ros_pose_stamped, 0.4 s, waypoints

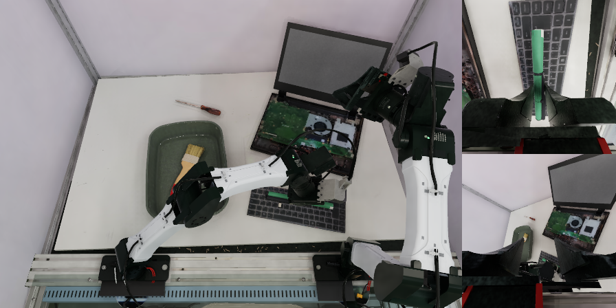R 322 -263 373, 88 35 -31, 13 -82 -56, 71. L 194 -188 44, -4 -41 -91, -98 19 -4, 23. Camera -181 -3 958, 51 3 -86, 0 -100 -3
right_pose: {position: {x: 0.3222, y: -0.2634, z: 0.3734}, orientation: {x: -0.805, y: 0.098, z: -0.513, w: 0.283}}
right_gripper: {position: 0.0711}
left_pose: {position: {x: 0.1937, y: -0.1878, z: 0.0438}, orientation: {x: 0.618, y: -0.757, z: 0.149, w: 0.150}}
left_gripper: {position: 0.0226}

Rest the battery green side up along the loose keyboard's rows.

right_pose: {position: {x: 0.3216, y: -0.2626, z: 0.3729}, orientation: {x: -0.804, y: 0.098, z: -0.513, w: 0.283}}
right_gripper: {position: 0.0724}
left_pose: {position: {x: 0.1948, y: -0.1873, z: 0.0470}, orientation: {x: 0.617, y: -0.757, z: 0.151, w: 0.154}}
left_gripper: {position: 0.0000}
